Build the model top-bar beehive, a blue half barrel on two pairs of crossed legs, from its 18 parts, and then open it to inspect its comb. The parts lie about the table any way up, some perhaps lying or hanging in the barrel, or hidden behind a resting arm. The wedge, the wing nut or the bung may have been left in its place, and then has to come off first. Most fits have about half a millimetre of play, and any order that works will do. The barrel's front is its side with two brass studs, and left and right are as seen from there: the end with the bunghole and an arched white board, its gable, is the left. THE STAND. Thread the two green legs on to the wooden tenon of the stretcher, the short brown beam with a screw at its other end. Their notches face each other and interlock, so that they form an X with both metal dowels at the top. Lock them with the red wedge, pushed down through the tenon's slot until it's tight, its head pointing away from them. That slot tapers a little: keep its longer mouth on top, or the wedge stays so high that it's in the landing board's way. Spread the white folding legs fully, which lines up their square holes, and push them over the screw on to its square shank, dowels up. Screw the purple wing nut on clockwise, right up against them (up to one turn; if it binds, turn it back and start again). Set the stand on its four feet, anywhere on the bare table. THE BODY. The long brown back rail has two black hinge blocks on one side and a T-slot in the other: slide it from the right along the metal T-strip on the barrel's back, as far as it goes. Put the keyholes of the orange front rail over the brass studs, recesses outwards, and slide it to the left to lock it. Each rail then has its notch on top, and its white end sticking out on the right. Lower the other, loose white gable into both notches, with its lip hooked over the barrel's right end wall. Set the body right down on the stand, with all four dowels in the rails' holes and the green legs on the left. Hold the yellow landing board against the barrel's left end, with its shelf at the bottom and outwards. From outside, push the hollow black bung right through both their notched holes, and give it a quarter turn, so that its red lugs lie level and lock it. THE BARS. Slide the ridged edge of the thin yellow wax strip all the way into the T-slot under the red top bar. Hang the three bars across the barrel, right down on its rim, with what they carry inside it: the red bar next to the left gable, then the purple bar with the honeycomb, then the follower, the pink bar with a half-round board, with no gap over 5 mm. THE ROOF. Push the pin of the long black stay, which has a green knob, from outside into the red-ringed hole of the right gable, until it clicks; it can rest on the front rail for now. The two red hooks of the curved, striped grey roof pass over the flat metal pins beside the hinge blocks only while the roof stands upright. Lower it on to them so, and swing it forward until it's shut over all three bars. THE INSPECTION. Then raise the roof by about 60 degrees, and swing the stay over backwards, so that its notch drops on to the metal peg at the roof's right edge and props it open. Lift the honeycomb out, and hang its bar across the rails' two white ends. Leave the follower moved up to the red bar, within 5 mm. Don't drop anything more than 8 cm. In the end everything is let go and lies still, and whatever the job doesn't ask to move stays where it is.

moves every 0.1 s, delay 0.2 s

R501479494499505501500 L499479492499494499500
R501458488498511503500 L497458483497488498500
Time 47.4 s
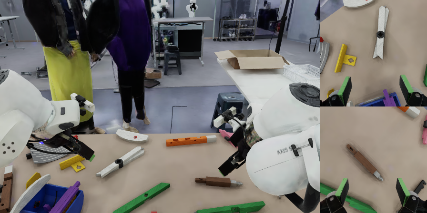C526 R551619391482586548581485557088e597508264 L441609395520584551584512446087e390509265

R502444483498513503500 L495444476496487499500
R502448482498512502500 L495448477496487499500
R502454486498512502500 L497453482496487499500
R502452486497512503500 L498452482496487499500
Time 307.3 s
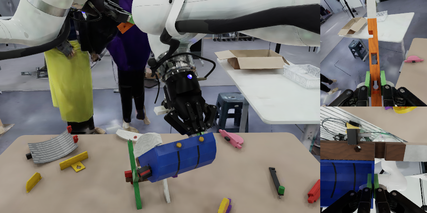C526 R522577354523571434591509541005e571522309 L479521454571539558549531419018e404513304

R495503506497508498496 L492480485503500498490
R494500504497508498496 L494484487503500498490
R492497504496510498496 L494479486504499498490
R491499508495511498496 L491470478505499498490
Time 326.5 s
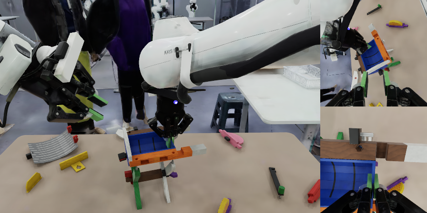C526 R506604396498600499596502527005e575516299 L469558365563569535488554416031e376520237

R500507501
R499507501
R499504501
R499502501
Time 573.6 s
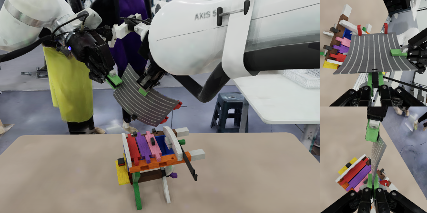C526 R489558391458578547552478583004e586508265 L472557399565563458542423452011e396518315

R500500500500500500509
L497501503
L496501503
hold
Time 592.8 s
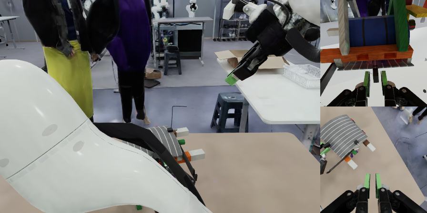C526 R541549385458578547552478583013e601513240 L497594370476476594403498475023e434526308

hold
R498508498493500505500
R496516496487500510500
R496520497485499512500
R496519497486499511500
R496519495485499511500
R497518496485500511500
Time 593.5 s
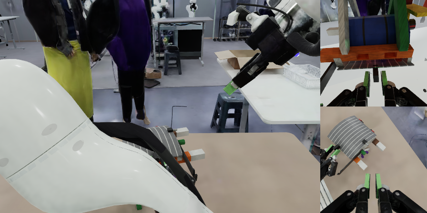C526 R540557383447579531554503584013e602512246 L497594370476476594403498475023e434526308

R497519497485500512505
R496519496485499512505
R496519496486499512505
R497519498486500511500
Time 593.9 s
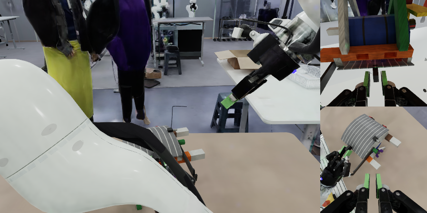C526 R539565381436575515552528581017e603510252 L497594370476476594403498475023e434526308

R495519497485500511500
R496520496485499512500
R496519497486499512500
R496518497486500511500
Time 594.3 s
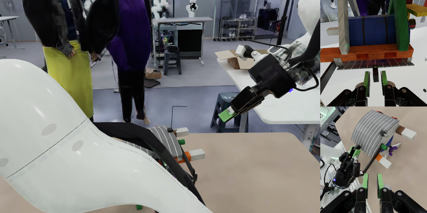C526 R537574379422563498543556570019e603508263 L497594370476476594403498475023e434526308

R494518496485500511500
R494519496485500512500
R494519496486500512505
R493518496486500511505
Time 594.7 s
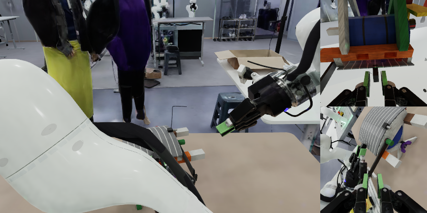C526 R535583377413547485532577555019e601508274 L497594370476476594403498475023e434526308

R491517495485500511500
R491517496485500512500
R490517496485500512500
R489516496486500511500
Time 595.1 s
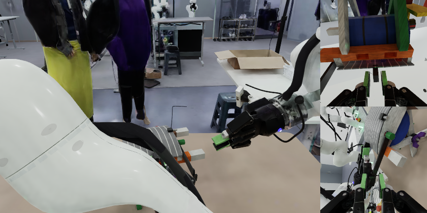C526 R532590375407528477518591536025e598510287 L497594370476476594403498475023e434526308

R488514496486500511500
R489511496488500510500
R492508497491500507500
R492504498495500504500
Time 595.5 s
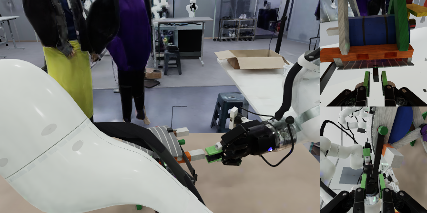C526 R527597373404507473503599516025e595513299 L497594370476476594403498475023e434526308

R491500498497500502500
R492501498497500502500
R493503498497500502500
R493503498497500502500
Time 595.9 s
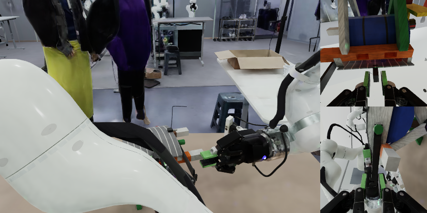C526 R524598372404502473499599511025e593515304 L497594370476476594403498475023e434526308

R492502498498500502500
R492501498498500502500
R496501499
hold
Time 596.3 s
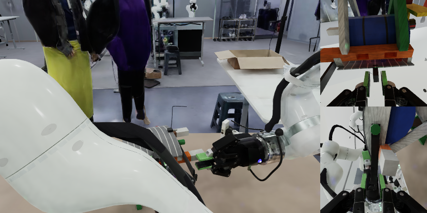C526 R521598371404498473496600507025e592516305 L497594370476476594403498475023e434526308

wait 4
L499499502
L498498505
L498498505
L499498505500501499500
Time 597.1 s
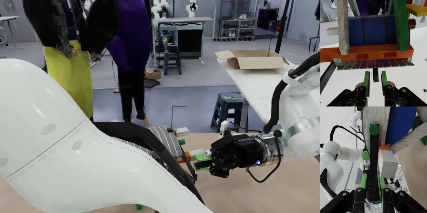C526 R521599371404497473496600507025e592516306 L497594371476476594403498475023e433526308

L499498505
L498499505
L499500502
hold
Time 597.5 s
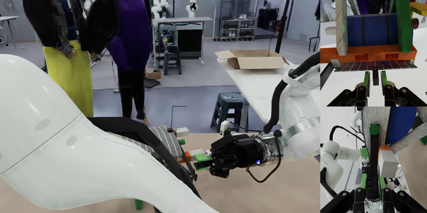C526 R521599371404497473496600507025e592516306 L496593373477476594403499476023e432525308

L500500499500500500477
L499500500501500500477
L499500500500500500480
L500500500500500500490
